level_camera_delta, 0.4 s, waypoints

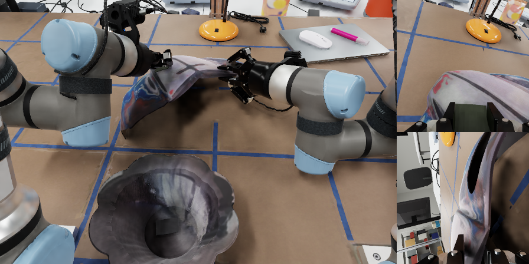R 61 394 572, -61 34 71, 13 93 -34, 22. L -98 381 593, 32 58 75, 94 -30 -17, 38. Camera 481, -1 73 68, 100 1 0

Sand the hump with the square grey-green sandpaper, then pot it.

R500500500500500500478 L512497507499500503463
